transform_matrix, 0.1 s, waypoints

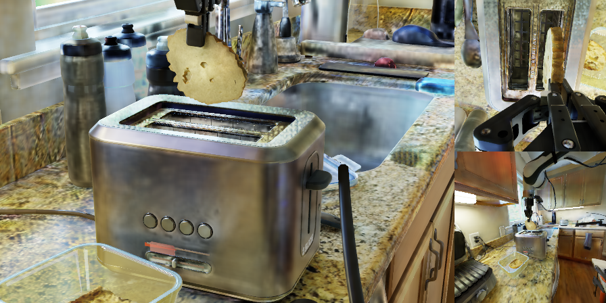R 603 -41 304, 7 1 -100, -18 98 0, 8. Camera 153 630 444, 49 -80 -33, -85 -52 0
matrix: -0.982 -0.177 0.068 0.603 -0.177 0.984 0.010 -0.041 -0.069 -0.002 -0.998 0.304; gripper: 0.008

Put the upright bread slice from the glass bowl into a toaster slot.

matrix: -0.983 -0.170 0.067 0.606 -0.169 0.986 0.011 -0.040 -0.068 0.000 -0.998 0.266; gripper: 0.009
